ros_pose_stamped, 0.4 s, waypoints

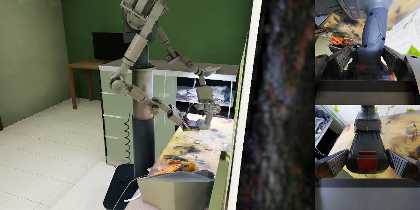R 305 -83 107, 63 43 -65, 17 -89 -42, 75. L 421 -106 188, 11 -76 -64, 97 23 -11, 63. Base. Camera 203 -1498 757, -7 94 -34, 100 7 0
right_pose: {position: {x: 0.3045, y: -0.0829, z: 0.1067}, orientation: {x: -0.907, y: -0.004, z: -0.348, w: 0.235}}
right_gripper: {position: 0.0755}
left_pose: {position: {x: 0.4214, y: -0.1059, z: 0.1876}, orientation: {x: 0.541, y: 0.725, z: -0.300, w: 0.302}}
left_gripper: {position: 0.0626}
base: {forward: 0.0000, left: 0.0000, turn_left: 0.000}

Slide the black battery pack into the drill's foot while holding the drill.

right_pose: {position: {x: 0.3118, y: -0.0817, z: 0.1056}, orientation: {x: -0.907, y: -0.005, z: -0.348, w: 0.235}}
right_gripper: {position: 0.0343}
left_pose: {position: {x: 0.4215, y: -0.1060, z: 0.1877}, orientation: {x: 0.542, y: 0.725, z: -0.299, w: 0.301}}
left_gripper: {position: 0.0220}
